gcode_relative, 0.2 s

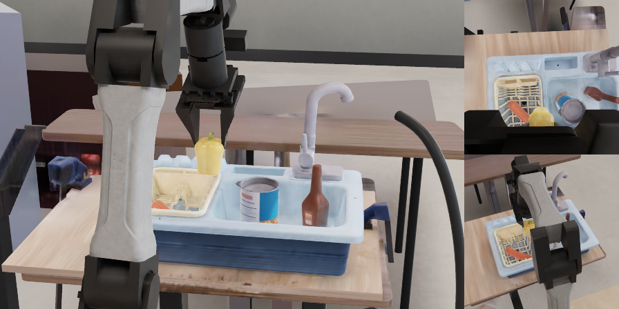R 382 -36 177, 35 -3 -94, -5 -100 1, 40. Camera -678 -242 540, 93 15 -34, 16 -99 0

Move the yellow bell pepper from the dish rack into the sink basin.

G91 G1 X-6.2 Y-21.0 Z3.3 A0.1 B0.1 C2.8 S35.5
